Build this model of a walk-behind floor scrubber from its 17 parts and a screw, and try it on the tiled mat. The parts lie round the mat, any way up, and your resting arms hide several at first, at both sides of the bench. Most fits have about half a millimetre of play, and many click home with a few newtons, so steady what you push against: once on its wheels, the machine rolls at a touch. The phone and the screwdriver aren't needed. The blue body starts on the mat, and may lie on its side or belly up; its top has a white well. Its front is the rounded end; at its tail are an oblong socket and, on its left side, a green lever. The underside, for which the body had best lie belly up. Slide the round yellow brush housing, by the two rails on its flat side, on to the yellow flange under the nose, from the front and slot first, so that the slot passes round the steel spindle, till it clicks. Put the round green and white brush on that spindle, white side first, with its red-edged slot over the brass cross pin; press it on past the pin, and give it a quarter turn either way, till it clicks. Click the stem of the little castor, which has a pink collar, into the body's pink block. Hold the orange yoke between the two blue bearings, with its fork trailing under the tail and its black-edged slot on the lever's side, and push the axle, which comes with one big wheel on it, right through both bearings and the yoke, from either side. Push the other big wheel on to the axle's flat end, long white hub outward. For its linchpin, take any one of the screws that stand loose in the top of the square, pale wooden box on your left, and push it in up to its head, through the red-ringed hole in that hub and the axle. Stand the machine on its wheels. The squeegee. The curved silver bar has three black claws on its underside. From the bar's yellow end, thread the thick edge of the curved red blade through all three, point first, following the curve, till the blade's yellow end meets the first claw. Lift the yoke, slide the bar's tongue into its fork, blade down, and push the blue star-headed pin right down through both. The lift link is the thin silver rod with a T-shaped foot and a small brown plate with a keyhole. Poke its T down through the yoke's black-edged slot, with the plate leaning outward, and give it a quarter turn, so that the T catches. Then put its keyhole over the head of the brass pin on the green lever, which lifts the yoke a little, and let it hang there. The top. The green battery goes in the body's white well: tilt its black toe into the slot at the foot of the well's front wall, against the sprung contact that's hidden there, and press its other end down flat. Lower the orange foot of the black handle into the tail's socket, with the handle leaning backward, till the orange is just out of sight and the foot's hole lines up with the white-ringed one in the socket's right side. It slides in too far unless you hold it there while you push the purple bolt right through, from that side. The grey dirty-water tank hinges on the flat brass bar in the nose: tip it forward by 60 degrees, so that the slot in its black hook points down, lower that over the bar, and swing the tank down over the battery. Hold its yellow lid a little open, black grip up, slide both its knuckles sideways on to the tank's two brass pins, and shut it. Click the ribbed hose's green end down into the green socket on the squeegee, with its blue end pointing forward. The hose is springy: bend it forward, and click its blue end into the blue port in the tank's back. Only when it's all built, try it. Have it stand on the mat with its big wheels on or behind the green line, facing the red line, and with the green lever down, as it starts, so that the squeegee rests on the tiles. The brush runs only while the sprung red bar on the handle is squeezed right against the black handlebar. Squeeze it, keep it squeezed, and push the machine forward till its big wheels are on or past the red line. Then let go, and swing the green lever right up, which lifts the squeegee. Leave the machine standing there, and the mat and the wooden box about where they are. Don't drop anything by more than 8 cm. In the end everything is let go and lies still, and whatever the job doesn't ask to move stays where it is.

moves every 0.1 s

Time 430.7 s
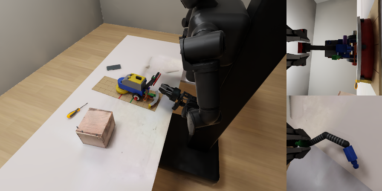C547 R601702568507597476597498522019e597575546 L526673427413477544455500411029e566636340

hold
hold
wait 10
R491499488501494506490 L494498487
R483499476501488512490 L489496474
